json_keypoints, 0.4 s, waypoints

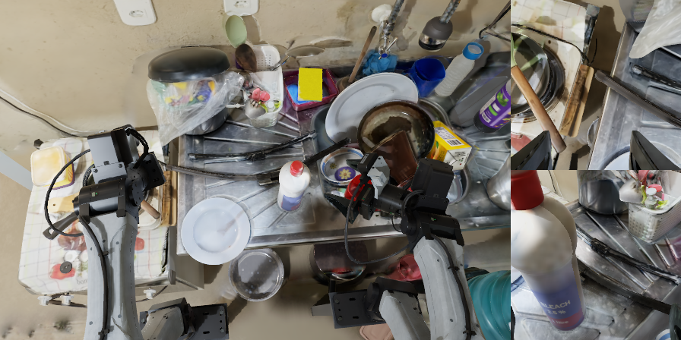R 262 -159 183, 60 71 -37, 76 -65 -3, 97. L 322 273 207, 58 7 -81, 25 -97 9, 49. Camera 3 46 884, 40 -2 -92, -9 -100 -1
{"right": {"points": [191.0, -244.6, 227.0, 218.0, -121.0, 184.5, 306.8, -196.7, 181.1]}, "left": {"points": [252.6, 263.9, 305.0, 330.5, 239.5, 210.5, 313.4, 306.3, 204.5]}}

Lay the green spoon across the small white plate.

{"right": {"points": [191.5, -245.5, 231.1, 218.9, -121.9, 188.2, 308.7, -198.3, 187.2]}, "left": {"points": [287.7, 302.7, 255.4, 362.1, 298.7, 155.0, 328.1, 359.7, 151.7]}}
